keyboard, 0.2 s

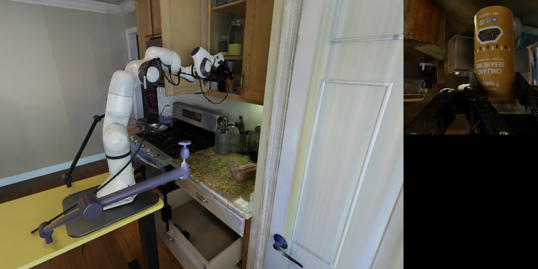R 193 112 1480, 68 49 54, -63 1 78, 47. Camera 725, 0 34 94, 100 0 0

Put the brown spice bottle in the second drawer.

> a39 f3 s33 j1 x41
